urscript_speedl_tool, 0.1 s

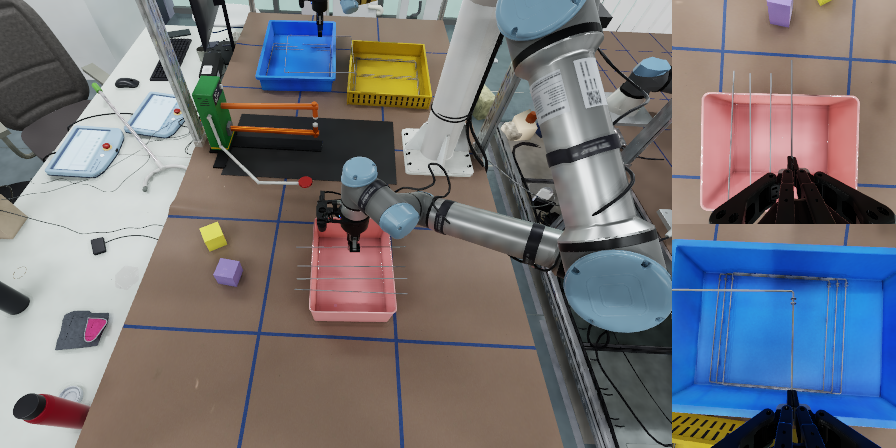R -63 864 1775, -1 100 0, -3 0 100, 4. L 62 850 521, 0 100 0, -2 0 100, 4. Camera 1007, 2 82 58, 100 -2 0

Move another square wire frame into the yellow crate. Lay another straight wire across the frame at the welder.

speedl(in_tool([-0.130, -0.249, -0.001, 0.00, 0.00, -0.07]), a=5) # right
rq_move(255) # right
speedl(in_tool([-0.006, 0.068, -0.001, 0.00, 0.00, 0.00]), a=5) # left
rq_move(255) # left
